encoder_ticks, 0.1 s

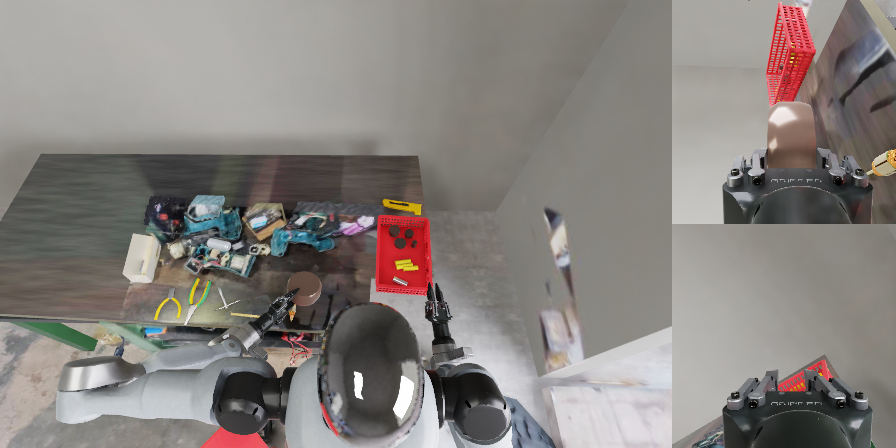R joints -109 69 27 109 50 28 -14, 385 -263 171, 99 7 10, 11 -84 -53, 30. L joints 94 -5 10 -118 38 11 -36, 353 191 152, 74 -62 -25, -20 16 -97, 54. Camera -91 34 1313, 53 2 -85, 2 -100 -1
807,2833,2361,3288,2618,2365,1894,30,3117,1990,2165,707,2477,2176,1635,54

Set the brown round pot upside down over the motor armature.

805,2833,2361,3287,2618,2362,1896,30,3154,2019,2189,762,2470,2158,1543,14
